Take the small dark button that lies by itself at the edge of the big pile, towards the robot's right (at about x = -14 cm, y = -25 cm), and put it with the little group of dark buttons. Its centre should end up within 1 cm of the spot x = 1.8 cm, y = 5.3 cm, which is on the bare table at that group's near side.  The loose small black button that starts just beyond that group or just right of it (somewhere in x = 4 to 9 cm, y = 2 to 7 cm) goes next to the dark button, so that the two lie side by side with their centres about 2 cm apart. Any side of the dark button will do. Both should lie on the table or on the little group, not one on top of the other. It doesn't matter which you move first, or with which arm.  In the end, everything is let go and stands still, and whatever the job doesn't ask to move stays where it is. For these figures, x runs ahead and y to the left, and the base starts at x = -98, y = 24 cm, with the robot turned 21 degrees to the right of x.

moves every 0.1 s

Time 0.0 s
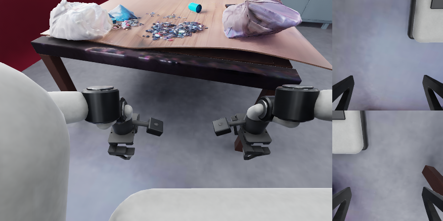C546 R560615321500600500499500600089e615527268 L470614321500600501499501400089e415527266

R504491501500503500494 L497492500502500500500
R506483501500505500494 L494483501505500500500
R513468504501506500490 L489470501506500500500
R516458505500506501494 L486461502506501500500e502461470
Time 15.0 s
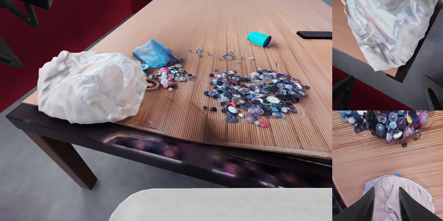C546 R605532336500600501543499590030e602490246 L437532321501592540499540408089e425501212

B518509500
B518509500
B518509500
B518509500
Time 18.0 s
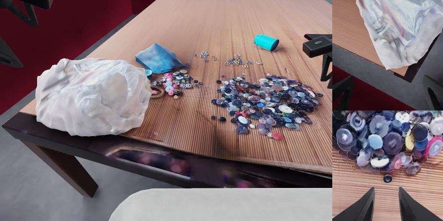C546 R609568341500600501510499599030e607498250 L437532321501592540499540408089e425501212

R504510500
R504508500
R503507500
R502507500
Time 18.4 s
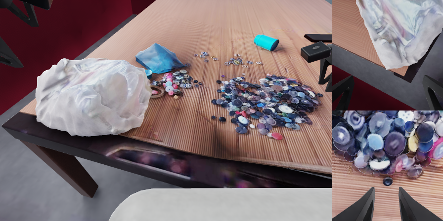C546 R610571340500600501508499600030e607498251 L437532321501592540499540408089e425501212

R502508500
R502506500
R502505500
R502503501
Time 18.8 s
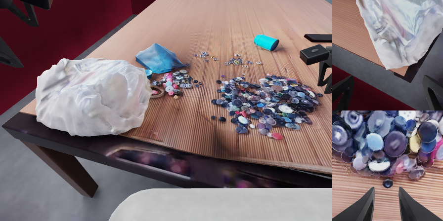C546 R610572340500600501508499600030e607499251 L437532321501592540499540408089e425501212

R502503501
R501502500
R501502500
R502502500
R502501501
R502501501
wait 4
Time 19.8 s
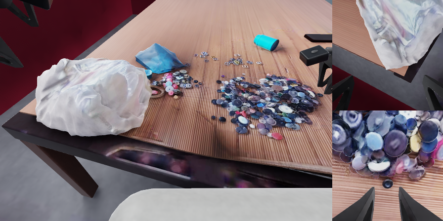C546 R610573340500600501508499600030e607499251 L437532321501592540499540408089e425501212

hold
R500503500
R500505500
R500506500
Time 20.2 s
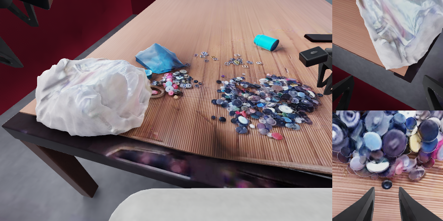C546 R610574341501600502508498600030e607499252 L437532321501592540499540408089e425501212

R500505499
R500505499
R500505500
R500504500
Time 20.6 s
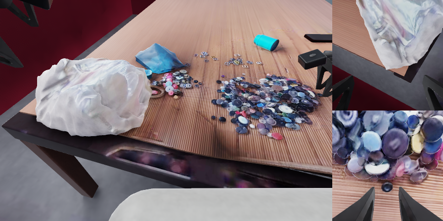C546 R611575341501600502509498600030e607499252 L437532321501592540499540408089e425501212

R499504500
R499504500
R499505500
R500505499
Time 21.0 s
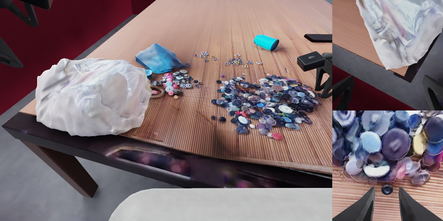C546 R611577341500600502509498600030e608500252 L437532321501592540499540408089e425501212

R499505500
R499504500
R499504500
R500500500
hold
R499500500
R499499499
R499498499
R499497498
R500497499
R499500499500500500495
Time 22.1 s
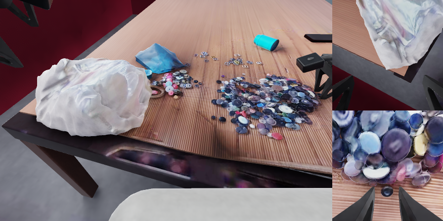C546 R611578341501600502509498600029e608500252 L437532321501592540499540408089e425501212

R499502499500500500495
R498502498500500500492
R498501499500500500492
R498500499500500500492
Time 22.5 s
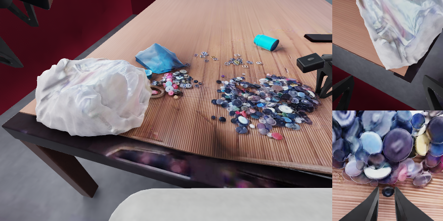C546 R611578340500600502509498600019e608500252 L437532321501592540499540408089e425501212

R499500500500500500492
R499500500500500500493
R499499500500500500494
R499499500500500500495
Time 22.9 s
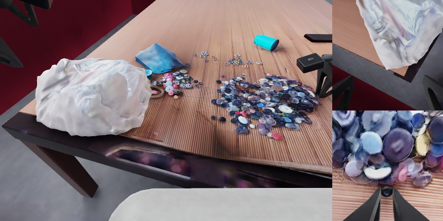C546 R611578340500600502509498600014e608500252 L437532321501592540499540408089e425501212

R500500500500500500495
R500500500500500500506
R500500500
R499500499
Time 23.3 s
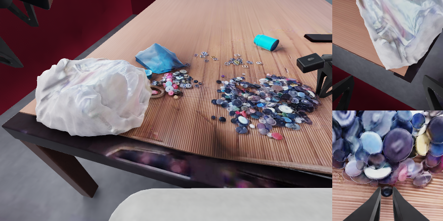C546 R611578340500600502509498600014e608500252 L437532321501592540499540408089e425501212

hold
R500494500
R499489500
R499479500
R498473499
R487468503501503500500
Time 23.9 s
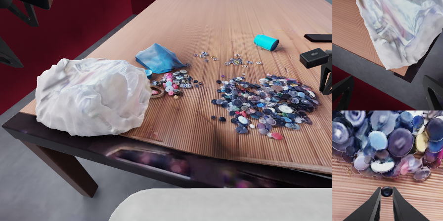C546 R611574339501600500508500600014e607499251 L437532321501592540499540408089e425501212

R476469504501505500500
R465481503500504501500
R457490504500502501500
R460496503
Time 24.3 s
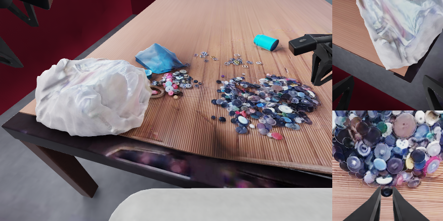C546 R601567340501600500515500599014e605496251 L437532321501592540499540408089e425501212

R461496504500502500500
R461496504501503500500
R459497504501503500500
R458496504501502500500
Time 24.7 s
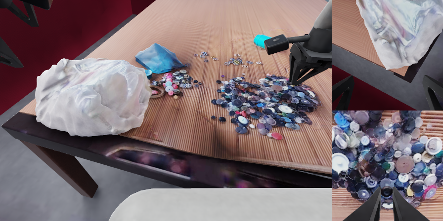C546 R585567341501600500520500598014e602495257 L437532321501592540499540408089e425501212

R458495505501502500500
R458495504501502500500
R458496504500502500500
R458496503500503500500
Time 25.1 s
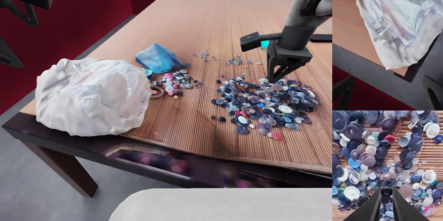C546 R572567343501600500524500597014e599493263 L437532321501592540499540408089e425501212

R458497503
R472499501e495502514
R473499501500501500500e494503516
R470501501499504500500
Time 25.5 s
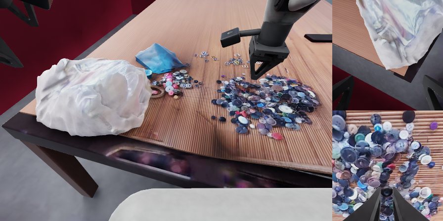C546 R558565344502600502527498596014e594493271 L437532321501592540499540408089e425501212

R460501501499503501500
R456499502500502501500
R461499503500504500500
R463500503499504500500
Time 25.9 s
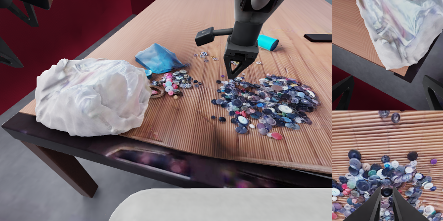C546 R545565345501600502531498595014e589494279 L437532321501592540499540408089e425501212

R461501502499503501500
R462501502500504501500
R471501501499503500500
R476503500499503500500e480501512
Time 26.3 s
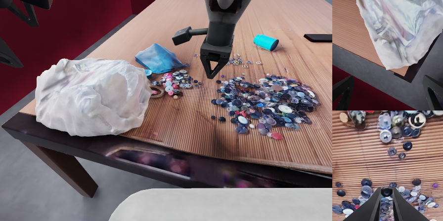C546 R530566346501600502535498594014e580497288 L437532321501592540499540408089e425501212

R479504501499504500500e481500510
R482502501500504500500
R488507499500503500500
R494508499499503501500e493501503
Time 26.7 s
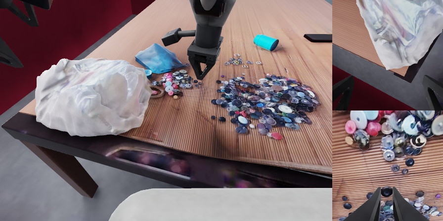C546 R524568347500600502539498592014e576499292 L437532321501592540499540408089e425501212

R499512498498504500500e493497500
R500505500
R496499501
R497500501
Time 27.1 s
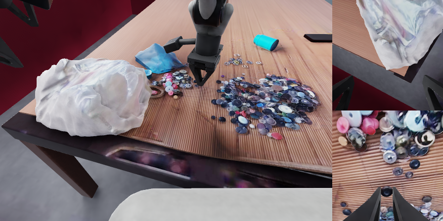C546 R525572346502600500542499591014e574499292 L437532321501592540499540408089e425501212

R497503500e492490494
R497503500e490488493
R499501501
R497497502
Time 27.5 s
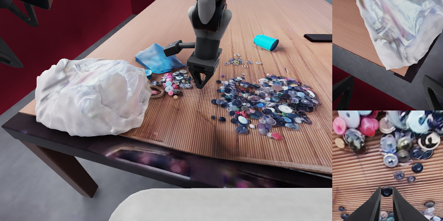C546 R525574346501600500542499591014e572497291 L437532321501592540499540408089e425501212

R498499500
R498499500e495493496
R498499500e495493496
R499497500
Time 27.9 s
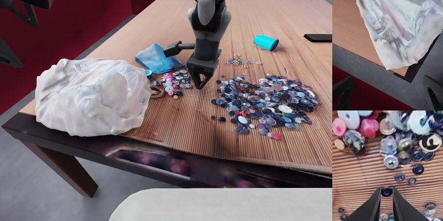C546 R525575346501600500542500591014e571496290 L437532321501592540499540408089e425501212

R498496500
R498496500
R498497501
R498497501
R498497500
R498497500
R498497500
R498497500
R498497500
R499498501
hold
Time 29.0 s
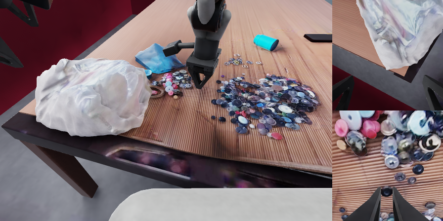C546 R524574346501600500542499591014e571495290 L437532321501592540499540408089e425501212

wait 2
R502500501
R504501502
R505501502
R506502502
R507503501e498495496
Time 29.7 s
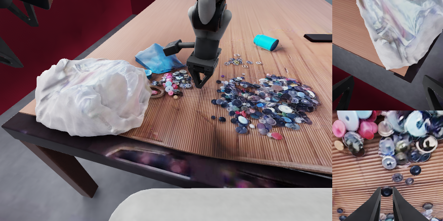C546 R525575347501600501541499591014e571495290 L437532321501592540499540408089e425501212

R506505501e498495496
R504504500
R501503500
R500504499
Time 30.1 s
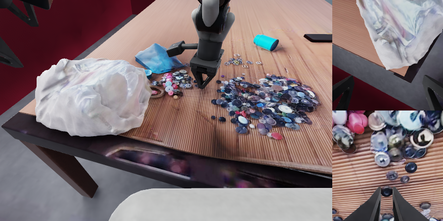C546 R527576348501600501542499591014e571494289 L437531321501592540499540408089e425501212

R501506499
R501506499
R501506499
R501507499
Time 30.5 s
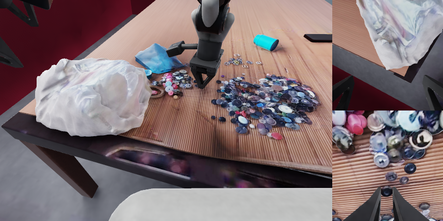C546 R527576348501600502542498591014e571495289 L437531321501592540499540408089e425501212

R501508498
R501508498e498500500
R500507498e497499500
R501506499
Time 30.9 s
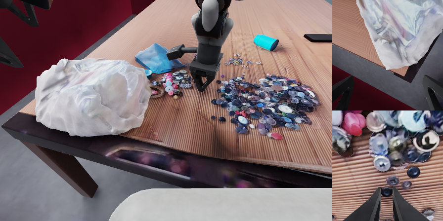C546 R526578348500600501542499591014e570495290 L437531321501592540499540408089e425501212

R500500500
R500500500
hold
R501502499
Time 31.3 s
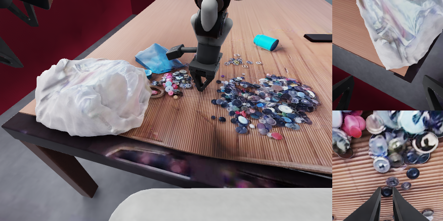C546 R526578348500600501542499591014e570495290 L437531321501592540499540408089e425501212

R501502499
R501502499500500500514
R501502499500500500512
R501502499500500500508
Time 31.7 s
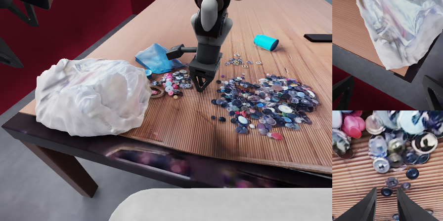C546 R526578348500600501542499591025e570495290 L437531321501592540499540408089e425501212

R501502499
R501502499
R501502499
R501502499
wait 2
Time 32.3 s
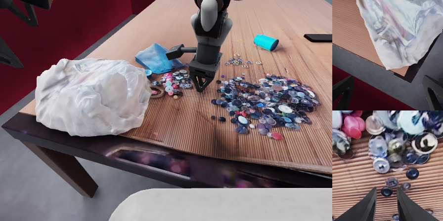C546 R526578348500600502542498591025e570495289 L437531321501592540499540408089e425501212

hold
R501495499500498500500
R501489499499496500500
R500480501499493500500
R498473505500490500500
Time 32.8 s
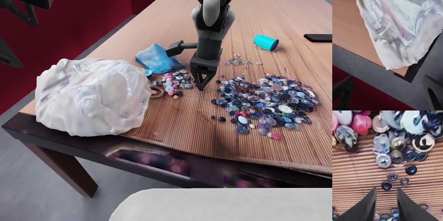C546 R526575348500600501537500593025e570493288 L437531321501592540499540408089e425501212

R496481513500490500495
R495490518500492500495
R496497518500494499492
R496500507499496500492
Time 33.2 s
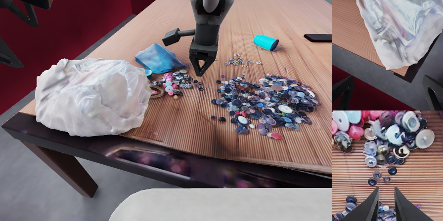C546 R524569355500600503525497597016e566491287 L437531321501592540499540408089e425501212

R496503505498495500492
R498505507498494500494
R499506508499494500495
R499507502499497500495
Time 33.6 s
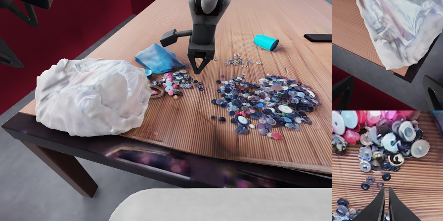C546 R523570358500600503518497598005e565492288 L437531321501592540499540408089e425501212

R500507500498500500495
R500508499
R501508500
R501507499
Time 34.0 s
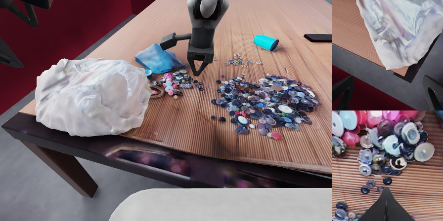C546 R523572357500600501517499599000e565493289 L437531321501592540499540408089e425501212

R501505500500500500506
R501504500
R501503500
R500503499
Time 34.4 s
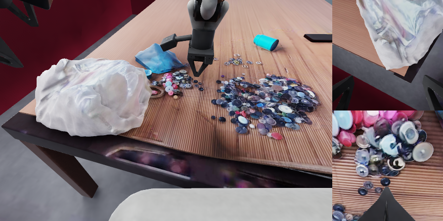C546 R523573358500600502517498599000e565493289 L437531321501592540499540408089e425501212

R500502499
R500502499
R500502499
hold
hold
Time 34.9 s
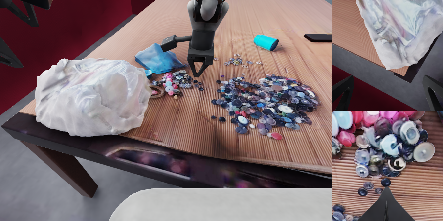C546 R523574358500600501517499599000e565494290 L437531321501592540499540408089e425501212

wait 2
R499502499
R499504499
R499506499
R498506499
R498506498
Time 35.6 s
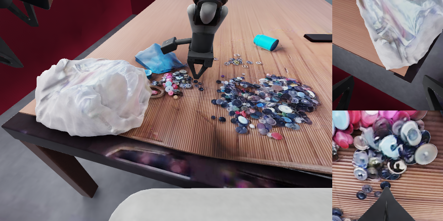C546 R523576358500600502517498599000e566494290 L437531321501592540499540408089e425501212

R498505499
R499505499
R499505499
R499504499
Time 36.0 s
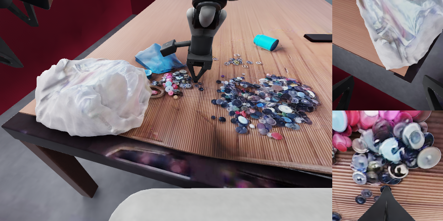C546 R523577358500600502517498599000e566495291 L437531321501592540499540408089e425501212

R499504499
R499505499
R499506499
R500500500
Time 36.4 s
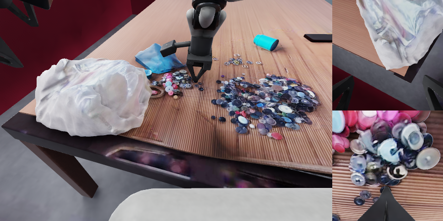C546 R523577358500600502517498599000e566495291 L437531321501592540499540408089e425501212

hold
R500500500
R499499499
hold
R499500499
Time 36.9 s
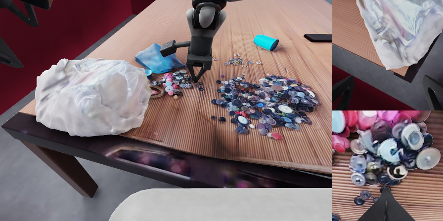C546 R523577358500600502517498599000e565495291 L437531321501592540499540408089e425501212

R499501499
R501501500
R503501501
R506501501
R509501502
R512502501
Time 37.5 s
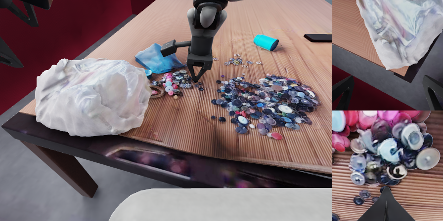C546 R524577359499600502516498599000e566495291 L437531321501592540499540408089e425501212

R516502500
R518502497
R518502494
R515502490
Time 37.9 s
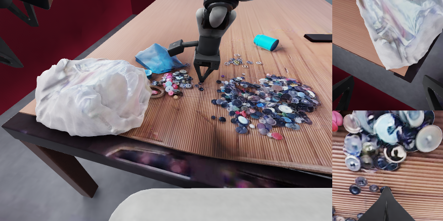C546 R529577358499600502516498599000e569494289 L437531321501592540499540408089e425501212

R513502488
R509502487
R506502487
R504502490
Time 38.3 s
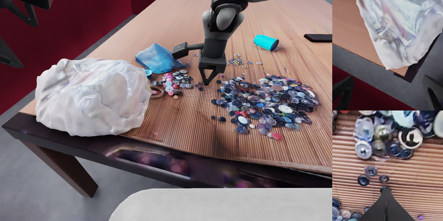C546 R531577354499600502516498599000e572493286 L437531321501592540499540408089e425501212

R503502491
R502502491
R501502491
R501502491
